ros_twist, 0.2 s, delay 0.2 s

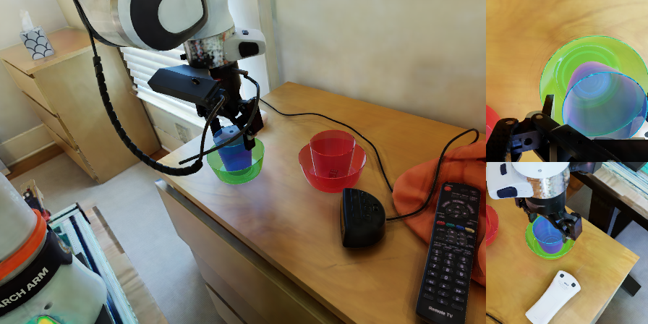R 383 72 73, 0 -1 -100, -18 98 -1, 88. Camera 124 -399 431, 39 69 -61, 78 -60 -17

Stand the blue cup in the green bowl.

twist: {linear: {x: 0.003, y: 0.001, z: 0.121}, angular: {x: 0.00, y: 0.00, z: 0.00}}
gripper: {position: 0.088}
